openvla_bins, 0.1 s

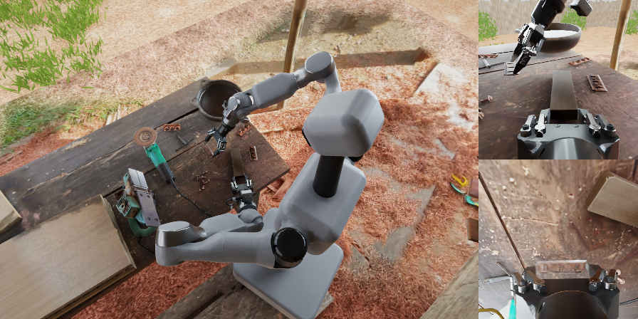R -146 -44 1408, -54 65 53, 50 76 -42, 83. L 0 75 1371, -14 -57 81, 99 -13 9, 46. Camera 1228, 1 -51 -86

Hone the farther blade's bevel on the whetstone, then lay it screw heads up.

132 130 125 127 127 130 177 128 128 128 128 128 128 2
